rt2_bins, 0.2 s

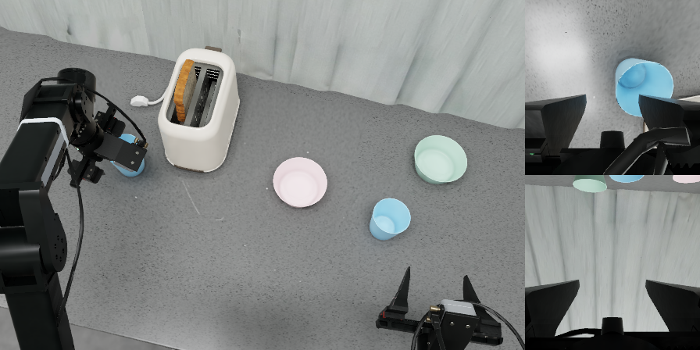R 246 -268 264, 100 -7 -7, 7 100 -2, 84. L 467 327 116, 11 -2 -99, 96 -26 11, 55. Camera 64 -4 991, 41 2 -91, 9 -100 2

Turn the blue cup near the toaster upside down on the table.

0 128 128 128 128 128 128 0 129 127 123 128 128 128 89
